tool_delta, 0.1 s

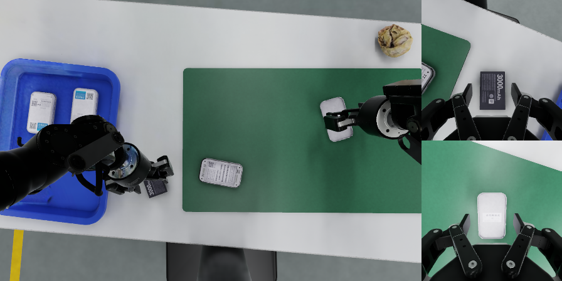R 300 634 72, -5 98 17, 96 0 28, 74. L -147 661 -98, 15 91 -39, -94 0 -34, 67. Camera 695, -1 100 1, 100 1 0

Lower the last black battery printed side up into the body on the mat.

R500500500500500500501 L493501513500500500499
